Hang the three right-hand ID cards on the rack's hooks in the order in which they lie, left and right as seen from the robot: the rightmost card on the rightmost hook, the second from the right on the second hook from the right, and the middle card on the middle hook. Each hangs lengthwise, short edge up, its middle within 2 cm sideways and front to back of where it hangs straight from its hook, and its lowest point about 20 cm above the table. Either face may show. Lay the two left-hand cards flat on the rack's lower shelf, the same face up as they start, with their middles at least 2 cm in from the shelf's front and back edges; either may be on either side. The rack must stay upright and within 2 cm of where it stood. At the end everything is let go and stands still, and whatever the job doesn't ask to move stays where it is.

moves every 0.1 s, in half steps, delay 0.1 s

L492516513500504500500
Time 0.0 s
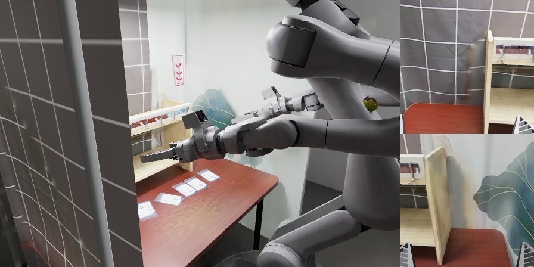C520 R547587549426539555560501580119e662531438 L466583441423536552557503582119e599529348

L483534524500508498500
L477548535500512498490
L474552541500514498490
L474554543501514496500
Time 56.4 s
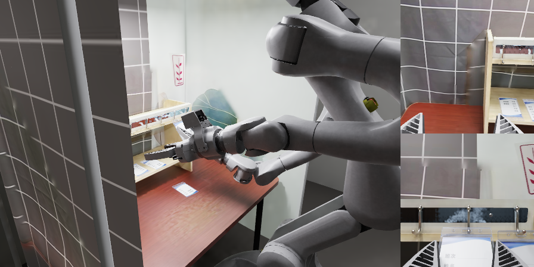C520 R482590530428469563566500575062e611576464 L466583441423536552557503582078e581522332

R501496508
R499498506
hold
hold
hold
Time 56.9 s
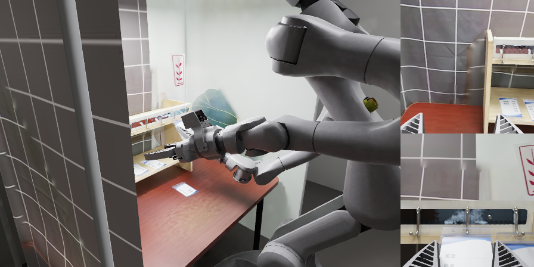C520 R482590531429469563566500575062e611576464 L466583441423536552557503582078e581522332

hold
R502500498
R504496499
R504500499
R500506500
R500510500
R498508502
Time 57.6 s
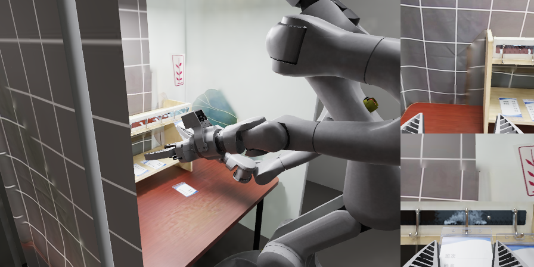C520 R483590531429469563566500575062e611576464 L466583441423536552557503582078e581522332

hold
hold
hold
hold
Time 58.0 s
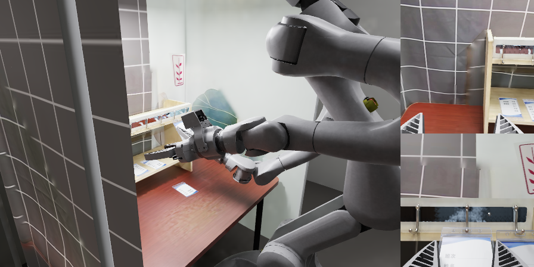C520 R482590531429469563566500575062e610576465 L466583441423536552557503582078e581522332

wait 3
R500502500
R498504502
R495504503
R497502504500500500517
R500500502500500500517
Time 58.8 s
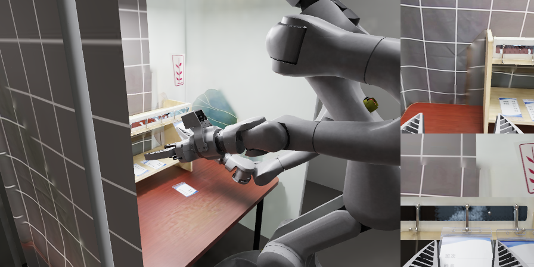C520 R482591531429469563566500575065e609576465 L466583441423536552557503582078e581522332

R500500500500500500510
hold
hold
hold
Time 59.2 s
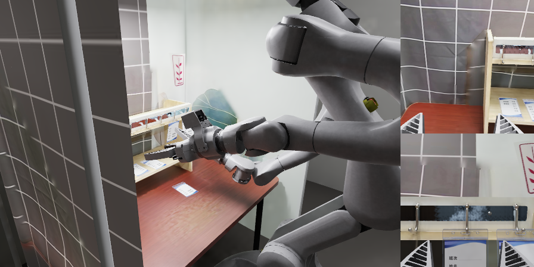C520 R482591531429469563566500575078e609576465 L466583441423536552557503582078e581522332

hold
R512512487498502498500
R524522473497502495500
R521546461493502491500
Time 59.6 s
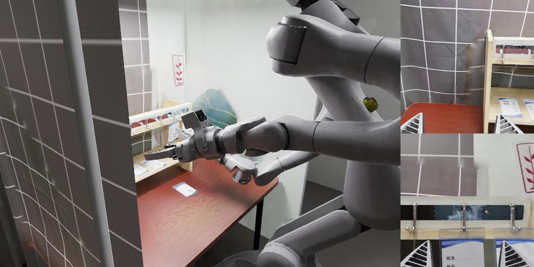C520 R483592531429470564567501574078e610576464 L466583441423536552557503582078e581522332

R517564464489504488500
R511570465490504486500
R504572468488504484500
R500576472486504484500
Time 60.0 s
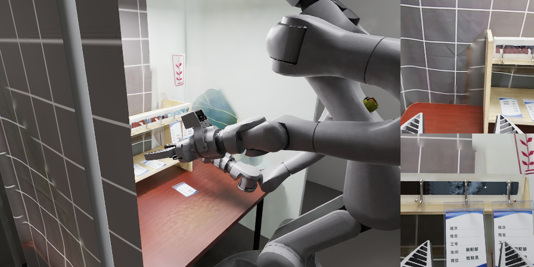C520 R487603526430479568569501572078e610574460 L466583441423536552557503582078e581522332

R499576476486504484500
R499578480484504484500
R496578481484504484500
R494576481484502484500
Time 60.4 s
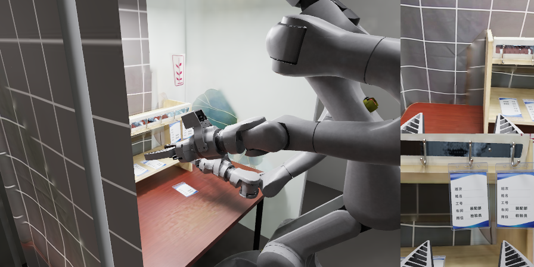C520 R487618522431493572572501569078e607572457 L466583441423536552557503582078e581522332

R492574487482504481496
R493576489481504479500
R496566487482504483500
R497566490482504483500
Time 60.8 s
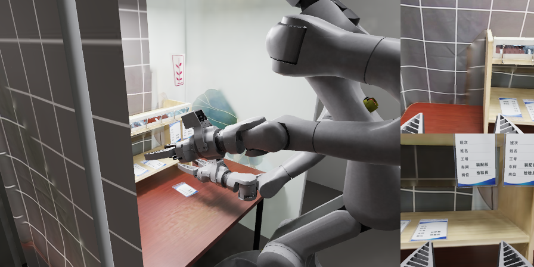C520 R485633520433512574574501567074e605570454 L466583441423536552557503582078e581522332

R495572491479502479500e503498496
R497554494484502484500e511504506
R497544494486500486500
R496542499486500486500
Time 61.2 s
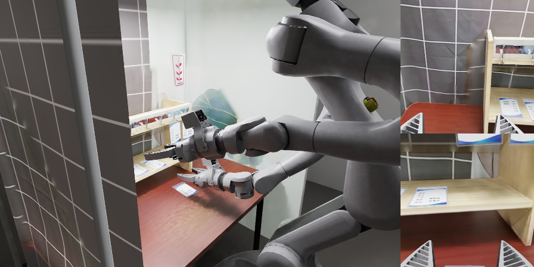C520 R484645519437529572575501566074e605569453 L466583441423536552557503582078e581522332

R496538497486500486500
R501532494489500488500e507508511
R501526494489500490500e512512516
R497520504493500491500
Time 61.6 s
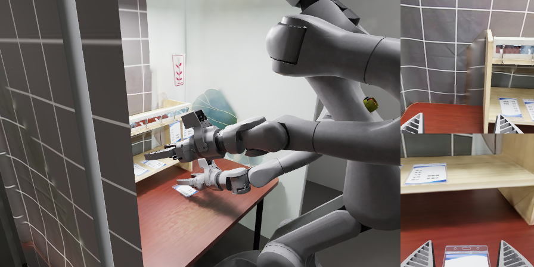C520 R484651518440539569576501565074e605569453 L466583441423536552557503582078e581522332

R498516502493500493500
R498514498493500493500
R498512500495500495500e506508515
R501514496495500495500e508510517
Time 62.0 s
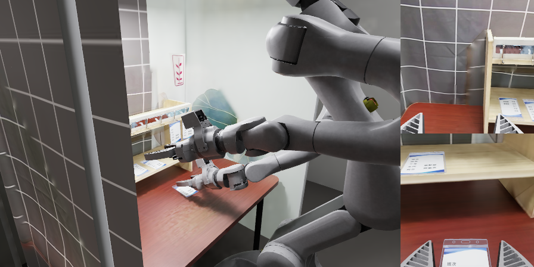C520 R483654519442546568576501565074e605570454 L466583441423536552557503582078e581522332

R497508504497498494500
R496510499495498493500
R496508497
hold
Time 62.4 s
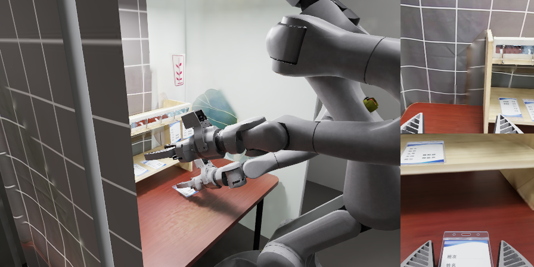C520 R483656519443550566576500565074e606571456 L466583441423536552557503582078e581522332

hold
hold
hold
hold
hold
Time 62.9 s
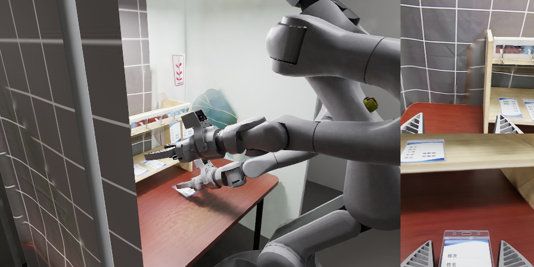C520 R483657519444550565576500565074e605571456 L466583441423536552557503582078e581522332

hold
R497506504
R495512507
R495514507
R495508505
R495506503
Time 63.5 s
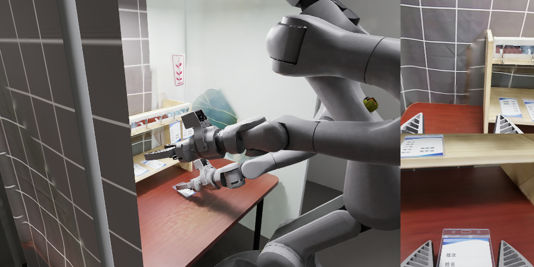C520 R482659520444551565576500565074e604572458 L466583441423536552557503582078e581522332

R498508502e496508518
R498510502e497510520
R497504506
R499504504
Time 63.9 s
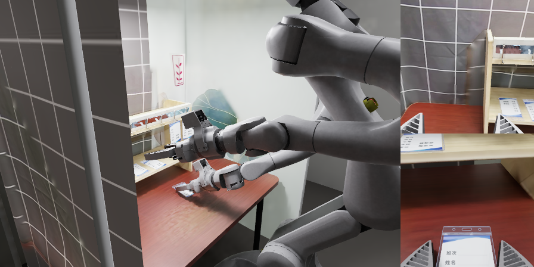C520 R482661520444551565576500565074e603573459 L466583441423536552557503582078e581522332

R500506500
R500506498
R500504498
hold
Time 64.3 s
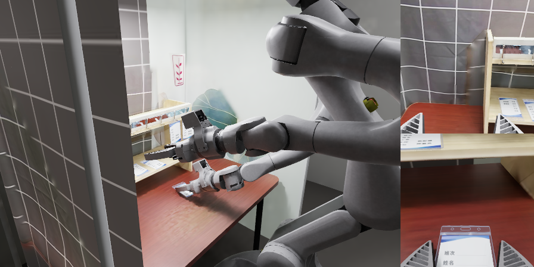C520 R482662521444550566576500565074e602573460 L466583441423536552557503582078e581522332

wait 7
R501500496
R501498496
hold
hold
R503500496
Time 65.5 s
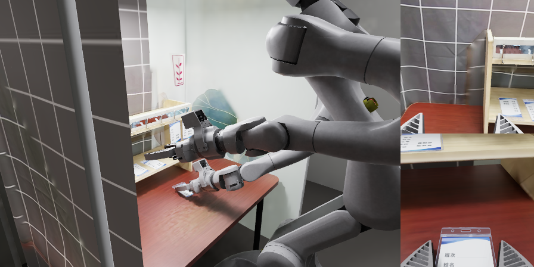C520 R481661521444550566576500565074e602573460 L466583441423536552557503582078e581522332

R503500496
R505502497
R502502498
hold
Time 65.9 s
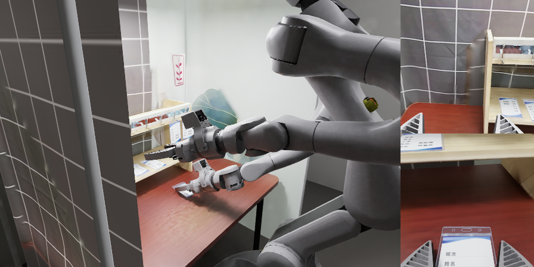C520 R482661520443550565576500565074e602573460 L466583441423536552557503582078e581522332

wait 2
R500500500500500500495
R500500500500500500495
R500500500500500500495
R500500500500500500495
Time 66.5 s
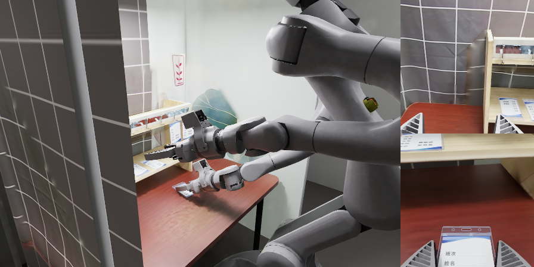C520 R482661520444550565576500565068e602573460 L466583441423536552557503582078e581522332

R500500500500500500495
R500500500500500500495
R500500500500500500495
R500500500500500500495
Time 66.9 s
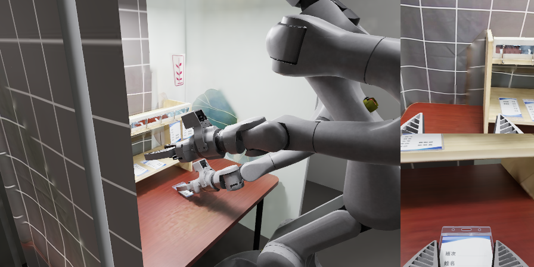C520 R482661520444550565576500565062e602573460 L466583441423536552557503582078e581522332

R500500500500500500495
R500500500500500500495
R500500500500500500509
hold
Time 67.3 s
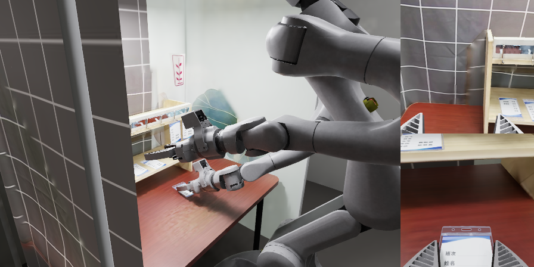C520 R482661520444550565576500565061e602573460 L466583441423536552557503582078e581522332

hold
hold
R500476498507500505500
R501452496513500512500
R499418492520498519500
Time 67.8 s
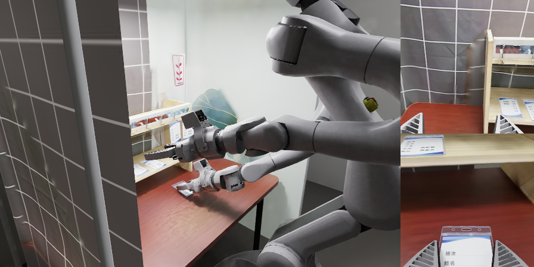C520 R482658520442547567576500565061e604573460 L466583441423536552557503582078e581522332

R499394490525496522500
R496384485527494526500
R496386485525494526500
R492386487525494526500e516494488
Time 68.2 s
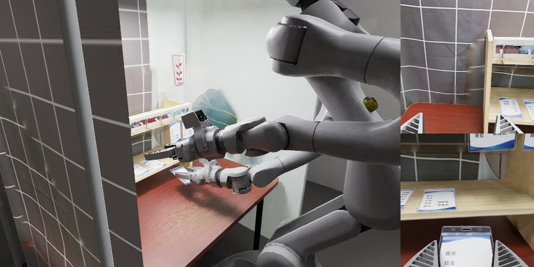C520 R481635517433523571573500568062e610573459 L466583441423536552557503582078e581522332

R490384486527494526500e508492485
R490390483523494525500
R488390484523492525500
R480382487527492528500
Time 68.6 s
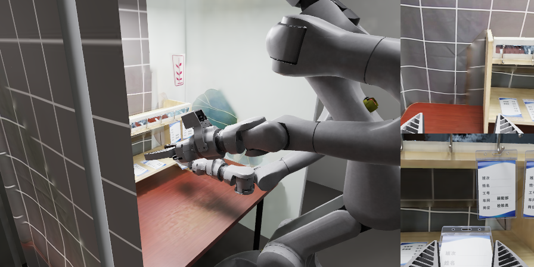C520 R478612513428498569569500572062e611573458 L466583441423536552557503582078e581522332

R474378497526494530500e471502508
R471400502523494525500e461500503
R475424503515496520500
R477448507512496516500
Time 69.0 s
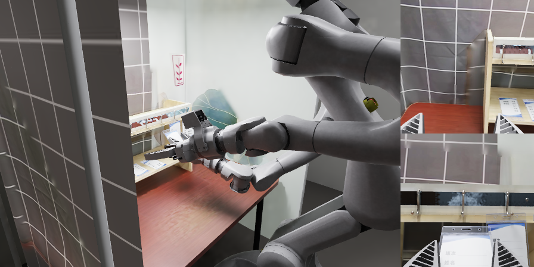C520 R474593513428476565567500574062e606574460 L466583441423536552557503582078e581522332

R480462511509498511500
R487476508505498507500e478496499
R495486503e487494492
R499496496
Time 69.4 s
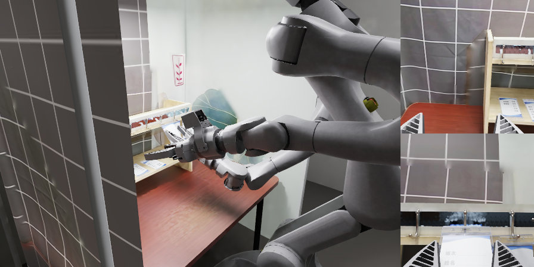C520 R472589515429470563566500575062e602574462 L466583441423536552557503582078e581522332

R499498496
hold
hold
hold
hold
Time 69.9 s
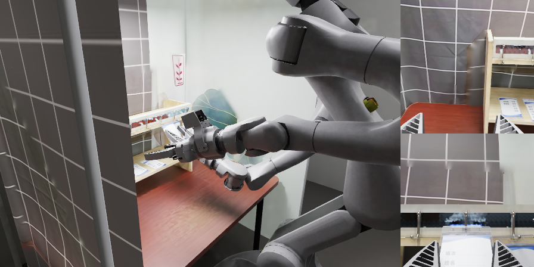C520 R472588514429469563566500575062e602574462 L466583441423536552557503582078e581522332

hold
R498504502
R495506503
R493504507
R495502507
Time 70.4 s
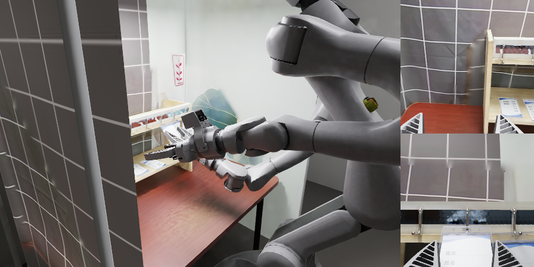C520 R471590514428470563566500575062e601574462 L466583441423536552557503582078e581522332

R497500508e485494494
R497500506e485494492
R496504497
R498506500
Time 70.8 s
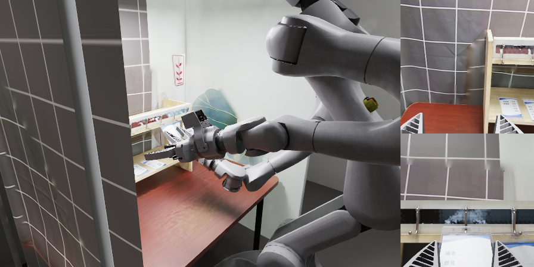C520 R471590515428469563566500575062e599573462 L466583441423536552557503582078e581522332

R497500504
R497498504
R499498504
R499498504
